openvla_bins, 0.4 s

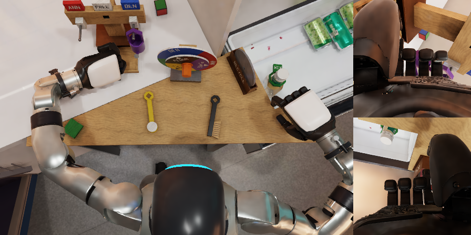R 283 -17 817, -57 -1 82, -48 -80 -35, 31, tips -64 77 186, -70 126 191, -56 85 122, -74 95 116, -93 101 109. L -197 -179 870, 14 -48 87, -99 -7 12, 15, tips -24 -78 193, -25 -114 197, -29 -83 134, -49 -87 131, -70 -93 128. Camera 878, 0 -18 -98

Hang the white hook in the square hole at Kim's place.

128 128 128 128 128 128 93 128 128 128 128 128 128 128 128 128 128 128 128 128 128 128 124 138 122 124 166 95 0 128 128 128 128 128 128 128 128 128 128 128 128 128 128 128
